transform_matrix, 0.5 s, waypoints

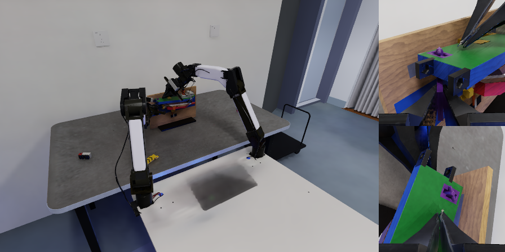R 477 -5 212, 34 67 -66, 75 24 62, 0. L 472 48 174, 71 -70 -7, -71 -70 -9, 5. Camera -577 430 666, 75 -43 -49, -50 -87 0
right matrix: -0.573 0.746 0.339 0.477 0.706 0.238 0.667 -0.005 0.417 0.621 -0.663 0.212; gripper: 0.000
left matrix: -0.018 -0.706 0.708 0.472 -0.112 -0.702 -0.703 0.048 0.994 -0.092 -0.067 0.174; gripper: 0.005

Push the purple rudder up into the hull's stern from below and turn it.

right matrix: -0.573 0.743 0.344 0.479 0.708 0.238 0.665 -0.004 0.413 0.625 -0.663 0.210
left matrix: -0.021 -0.928 0.373 0.477 -0.118 -0.368 -0.922 0.051 0.993 -0.064 -0.102 0.175; gripper: 0.000
